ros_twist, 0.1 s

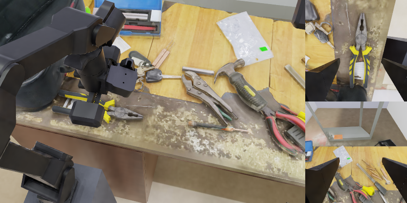R 354 -229 287, 77 -1 -64, -1 -100 0, 86. L 209 195 61, 1 0 -100, -100 -5 -1, 86. Camera -118 -2 717, 47 11 -88, 23 -97 0

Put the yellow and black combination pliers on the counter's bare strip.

right_twist: {linear: {x: 0.000, y: 0.000, z: 0.000}, angular: {x: 0.00, y: 0.00, z: 0.00}}
right_gripper: {position: 0.086}
left_twist: {linear: {x: -0.004, y: -0.001, z: -0.001}, angular: {x: 0.03, y: 0.01, z: 0.01}}
left_gripper: {position: 0.086}
